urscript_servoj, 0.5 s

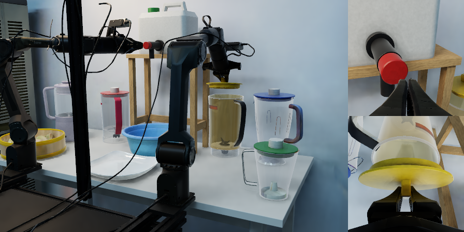R joints 4 101 -103 -1 53 0, 490 -255 307, 69 5 -72, -9 100 -2, 12. L joints -61 76 -69 -85 -41 84, 311 17 436, 94 -34 0, -34 -94 0, 0. Camera -817 -725 421, 87 46 -18, 47 -88 -1
servoj([0.0633, 1.7586, -1.7984, -0.0250, 0.9208, -0.0084]) # right
rq_move(225) # right
servoj([-1.0694, 1.3188, -1.2101, -1.4920, -0.7122, 1.4579]) # left
rq_move(255) # left

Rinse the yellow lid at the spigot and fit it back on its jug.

servoj([0.0527, 1.8111, -1.8480, -0.0106, 0.9434, -0.0033]) # right
rq_move(255) # right
